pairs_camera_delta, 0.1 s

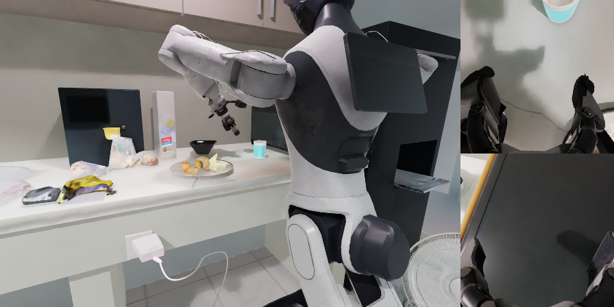R 415 -408 1232, -53 43 73, 77 -14 63, 120. L 20 -113 1126, 48 72 49, 32 37 -87, 83. Camera 279, 0 -98 -22

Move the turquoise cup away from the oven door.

L: position x=+30 y=-4 z=-2 rotation rx=-2.5 ry=-0.2 rz=-4.2 grip=+7
